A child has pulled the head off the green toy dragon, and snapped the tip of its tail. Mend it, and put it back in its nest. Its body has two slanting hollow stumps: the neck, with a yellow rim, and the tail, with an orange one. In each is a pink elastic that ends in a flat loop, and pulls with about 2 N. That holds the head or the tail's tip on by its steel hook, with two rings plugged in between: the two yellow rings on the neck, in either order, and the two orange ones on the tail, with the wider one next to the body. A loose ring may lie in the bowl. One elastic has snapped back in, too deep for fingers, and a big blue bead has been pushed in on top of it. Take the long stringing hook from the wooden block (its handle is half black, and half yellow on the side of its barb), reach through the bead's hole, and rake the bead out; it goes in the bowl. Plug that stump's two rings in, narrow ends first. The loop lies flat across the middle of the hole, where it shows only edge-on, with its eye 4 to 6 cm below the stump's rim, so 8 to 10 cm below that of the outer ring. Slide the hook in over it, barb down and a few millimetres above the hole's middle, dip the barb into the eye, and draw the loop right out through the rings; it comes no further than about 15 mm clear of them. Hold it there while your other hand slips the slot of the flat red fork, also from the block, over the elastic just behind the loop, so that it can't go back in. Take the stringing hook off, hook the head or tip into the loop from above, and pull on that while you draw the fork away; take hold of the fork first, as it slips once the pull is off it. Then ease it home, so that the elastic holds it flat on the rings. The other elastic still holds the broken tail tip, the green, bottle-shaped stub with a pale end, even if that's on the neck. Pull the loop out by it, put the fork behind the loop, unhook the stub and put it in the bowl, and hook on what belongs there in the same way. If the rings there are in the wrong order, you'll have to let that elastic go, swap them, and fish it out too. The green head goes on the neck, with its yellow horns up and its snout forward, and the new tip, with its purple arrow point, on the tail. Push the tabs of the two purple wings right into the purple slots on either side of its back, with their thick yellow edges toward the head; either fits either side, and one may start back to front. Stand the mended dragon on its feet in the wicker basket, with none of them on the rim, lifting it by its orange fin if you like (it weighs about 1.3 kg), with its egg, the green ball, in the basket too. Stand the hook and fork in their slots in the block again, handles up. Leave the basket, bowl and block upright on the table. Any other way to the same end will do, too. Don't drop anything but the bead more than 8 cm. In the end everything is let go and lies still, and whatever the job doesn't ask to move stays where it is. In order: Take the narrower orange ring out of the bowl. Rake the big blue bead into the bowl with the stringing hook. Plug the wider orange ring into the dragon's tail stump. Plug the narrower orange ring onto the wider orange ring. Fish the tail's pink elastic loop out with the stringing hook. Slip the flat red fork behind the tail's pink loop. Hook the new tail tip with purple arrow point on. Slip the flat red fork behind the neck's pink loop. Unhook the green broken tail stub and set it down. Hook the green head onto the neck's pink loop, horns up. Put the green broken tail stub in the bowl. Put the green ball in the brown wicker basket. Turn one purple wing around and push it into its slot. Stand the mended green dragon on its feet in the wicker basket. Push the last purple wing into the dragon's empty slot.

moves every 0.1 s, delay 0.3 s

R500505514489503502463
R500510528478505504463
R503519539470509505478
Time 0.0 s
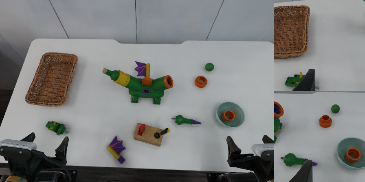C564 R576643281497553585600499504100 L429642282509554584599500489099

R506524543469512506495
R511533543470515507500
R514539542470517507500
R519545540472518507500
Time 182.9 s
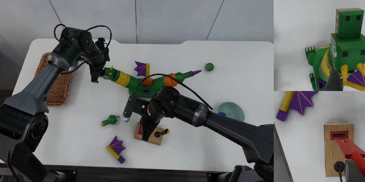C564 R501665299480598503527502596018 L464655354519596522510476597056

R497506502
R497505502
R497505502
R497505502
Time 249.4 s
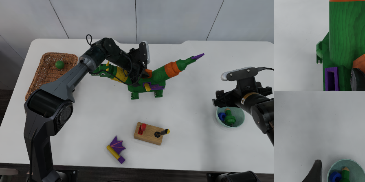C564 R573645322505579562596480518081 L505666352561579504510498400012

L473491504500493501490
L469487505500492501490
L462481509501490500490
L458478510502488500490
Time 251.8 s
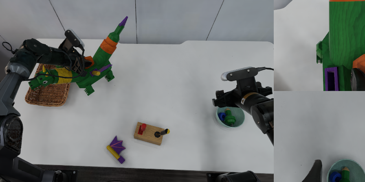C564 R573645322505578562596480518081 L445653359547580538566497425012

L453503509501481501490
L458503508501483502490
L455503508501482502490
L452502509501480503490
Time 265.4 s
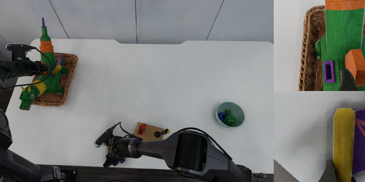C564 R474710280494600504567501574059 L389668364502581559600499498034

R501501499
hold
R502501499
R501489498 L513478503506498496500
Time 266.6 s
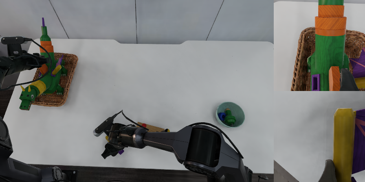C564 R473696290488599506571505570059 L393656366503574567600494502034

R520422557511507515490 L504504499
R526422553512507514490 L503504500
R530421550513507513490 L502503500
R536421545514507512490 L501503499
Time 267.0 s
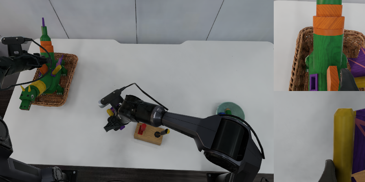C564 R477676310475595516576509564059 L394656366504574567600493502034

R540421542515507511490 L500503499
R545421538515506510490 L499502500
R548420534516506510490 L499501500
R552420528517506509490
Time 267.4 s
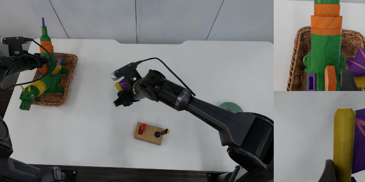C564 R487655327466589529580511559059 L395656366505574567600492501034

R555421523518506508490
R557421516518506507490
R560422511519506505490
R561422504520506504490
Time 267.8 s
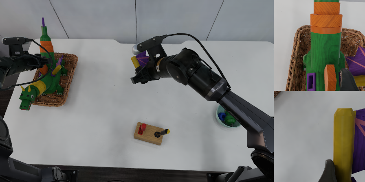C564 R505631340461579547583509555059 L395657366505575566600492501034

R562423498521506503490
R563423491522505501490
R563424485522504499490
R560424477525501496490
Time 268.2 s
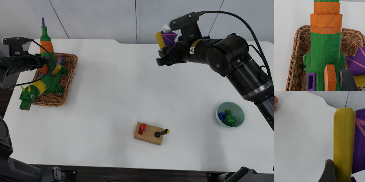C564 R524610344462568563587501550059 L395657366505575566600492501034

R558425470527499493490
R523454486522489492490
R489482504516480493490
R460513521506477498490
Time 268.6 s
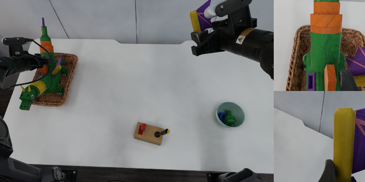C564 R542592341466555576588489547059 L395657366505575566600492501034

R447532529498478503490
R446544530493484506490
R446547527491487508490
R447548522490489509490
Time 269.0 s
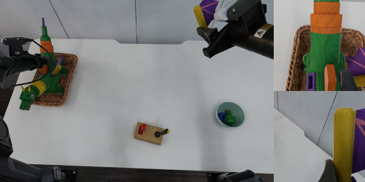C564 R539590343453549574575477562059 L395657366505575566600492501034

R448549519489491510490
R450551515488494510490 L525495504501501492500
R451553512487495509490 L551489508502503483500
R453555508487497508490 L572497508497506477500
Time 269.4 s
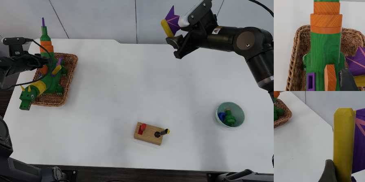C564 R522611353439555557565493576059 L395657366505575566600492501034

R455557505487498507490 L581506505493509474500
R457559500486500506490 L580516500489510475500
R459560498485501505490 L578525495486511476500
R463562494485502504490 L576529489483512478500
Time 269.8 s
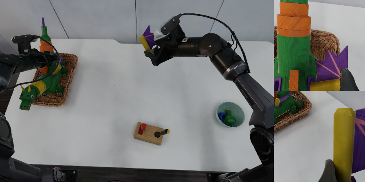C564 R505634357432560542559512580059 L410656368520573565597475497034

R466563491485503503490 L576530485482513479500
R469564487486504502490 L574531478481513481500
R471564484486504501490 L573530474480514482500
R475565481486505499490 L570530469479514483500
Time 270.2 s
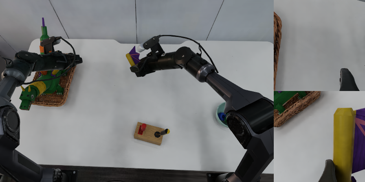C564 R492659356430565529559531575059 L434664367546574549587451492034

R479566478486505498490 L568530465478514484500
R487539486491504499490 L553525474484510489500
R493512495497503500490 L540520484491506493500
R497492502 L522510494496503496500
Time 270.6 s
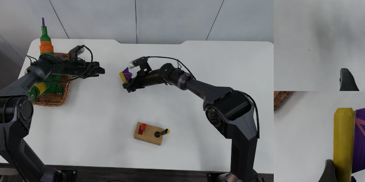C564 R483685349432571518562544565059 L457675358566571523574433494034

R498486505503502502490 L511503498
R497486504502501502490 L505500500
R497486503 L504499499
R498487502 L504499499
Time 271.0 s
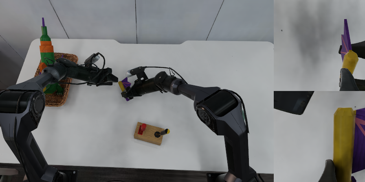C564 R482695346434574514565547560059 L469682353573568510568427498034

R498488502 L503499498
R498492502 L502500499
R499497501
hold
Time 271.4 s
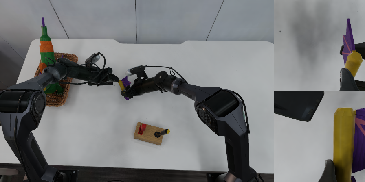C564 R481693347433573515565547560059 L469682353573568510568427497034

hold
hold
L509508501500500501500
L518516503499500502500
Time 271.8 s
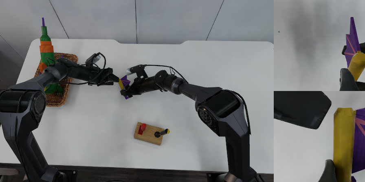C564 R481692347433572516564547560059 L470682353573567510568427497034

L519518504
L514515506
L506508506501498502500
L501503506501497502500
L498501505501498501500
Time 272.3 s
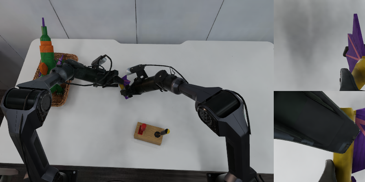C564 R481692347433572516564547561059 L475686353573568507568427496034

L498501504
L498500504
L497500504
L497500504
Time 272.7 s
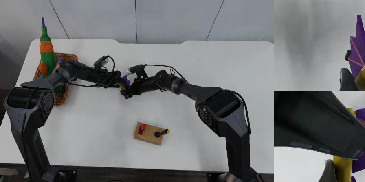C564 R481692347433572516564547561059 L477687353572569508569428496034

L498501503
L498501502
hold
hold
L499500500500499500466
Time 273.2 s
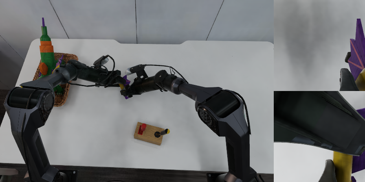C564 R481692347433572516564547561059 L477687354572569509569428496034

L499500500500499500466
L500500499500500500481
L500500499500500500485
L500500499500500500485
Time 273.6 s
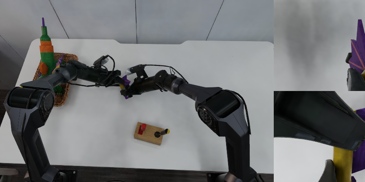C564 R481692347433572516564547561059 L476687354572569509569428497016

L500500499500500500485
R500500500500500500518
R500500500500500500518
R500500500500500500514
hold
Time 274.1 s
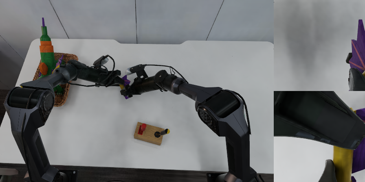C564 R481692347433572516564547561060 L476687354572569509569428497016

hold
hold
R509492498
R517483496
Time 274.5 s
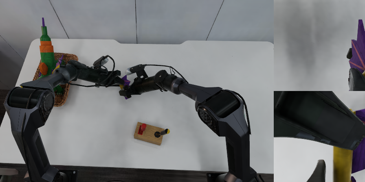C564 R481692347433572516564547561075 L476688354572569509569428497016

R523478494
R525477493
R518487493 L477483512506494501490
R510495494 L455467524511488502490
R504501495 L436456531515483503490
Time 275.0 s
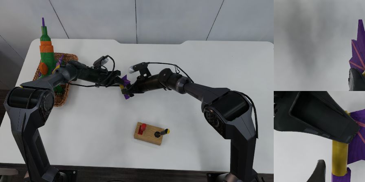C564 R486684346432572518565546561075 L476688354572569509569428497016

R503503495 L429453532517481504490
R502503495 L427455525516481505490
R502503495 L427457520515481506490
R501502496 L426458515515481506490
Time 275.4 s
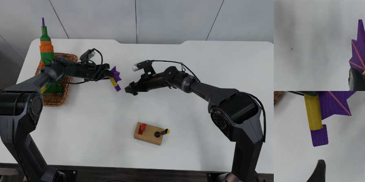C564 R488683346433572518565546561075 L462678361568568526571430499016

R501500498 L424459511515480506490
L422461506514480507490
L421462502513480508490
L420464497513481508490
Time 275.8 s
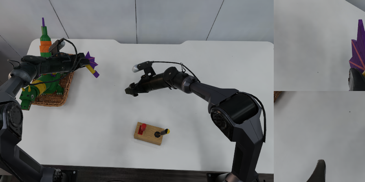C564 R488683345433572516564546561075 L434661368554564555575434503016

L419466494512481508490
L418472491511483508490
L418477490510484508490
L417488492509488506490
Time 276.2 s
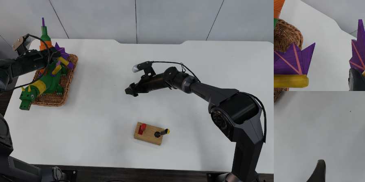C564 R488683345433572516564546561075 L411651368537559572578439511016

L416495496508491505490
L425519504508501499490
L436540511508510494490
L463548512508515492490
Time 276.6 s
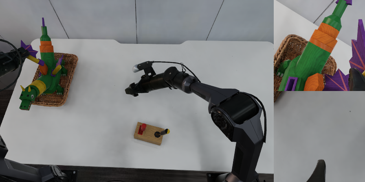C564 R488683345433572516564546561075 L382645364518553583580444519017

L485547511508516492490
L504532508506511495490
L513519506504507498490
L514512504502503499490
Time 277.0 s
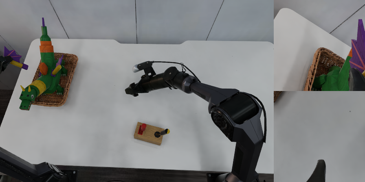C564 R488683345433572516564546561075 L361658366526546585578438510017

L517512503
L513510503
L508506503
L504503503
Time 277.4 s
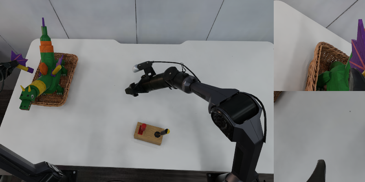C564 R488683345433572516564546561075 L363665367532542585576436503017

L503503502
L503503502
L502502502
L502502501
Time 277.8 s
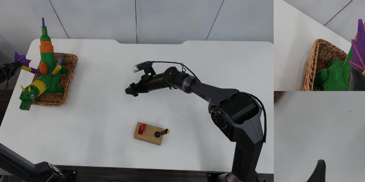C564 R488683345433572516564546561075 L365667367533541585576435502017

hold
hold
hold
hold
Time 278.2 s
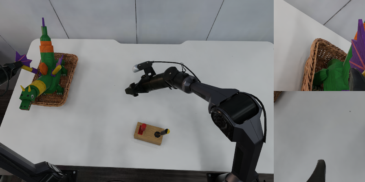C564 R488683345433572516564546561075 L366667368534541585576435502017

L501502500
L503505501
L505506501500501501490
L506507501
L504505501
L502502500
hold
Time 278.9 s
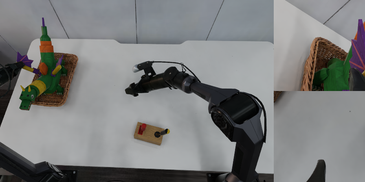C564 R488683345433572516564546561075 L367669368534542584576435501017

hold
L502502500
L504504500
L504505500
L505506500
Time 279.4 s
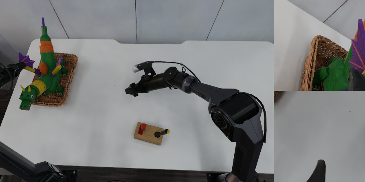C564 R488683345433572516564546561075 L368670368534542584576435501017

L505506500
L505506500
L505506500
L506506500
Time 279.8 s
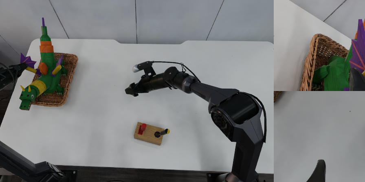C564 R488683345433572516564546561075 L369671368534542584576436501017

L505506500
L505506500
L506506500
L505506499
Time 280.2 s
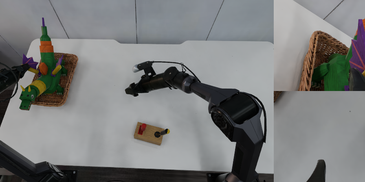C564 R488683345433572516564546561075 L371673368534542584577436501017

L503504499
L502502500
L502502500
L502502499
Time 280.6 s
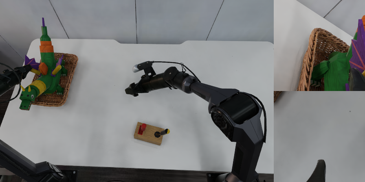C564 R488683345433572516564546561075 L372675368534542584577436501017

L502502499
L502502500
L502502500
L502502500
L502502500
L502502500
L502501500
L502501500
L502501500
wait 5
L501501499500500499516
L501501499500500499516
L501501499500500500512
L496496500
L493494500
